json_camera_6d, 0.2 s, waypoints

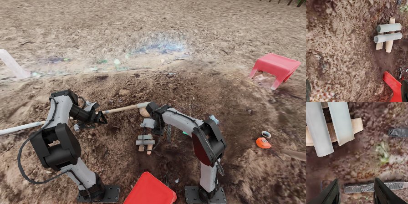R 27 183 823, -7 54 84, 16 -82 55, 38. L -302 124 730, 49 53 69, 87 -30 -39, 96. Camera 835, 2 -66 -75
{"right": {"position": [0.027, 0.183, 0.823], "rotation": [-0.985, -0.172, 0.026, 0.159, -0.822, 0.547], "gripper": 0.038}, "left": {"position": [-0.302, 0.124, 0.730], "rotation": [-0.004, -0.794, 0.607, 0.873, -0.299, -0.386], "gripper": 0.096}}

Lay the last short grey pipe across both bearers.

{"right": {"position": [0.088, 0.178, 0.802], "rotation": [-0.962, -0.272, 0.011, 0.238, -0.821, 0.518], "gripper": 0.039}, "left": {"position": [-0.302, 0.124, 0.730], "rotation": [-0.001, -0.794, 0.608, 0.875, -0.295, -0.384], "gripper": 0.096}}
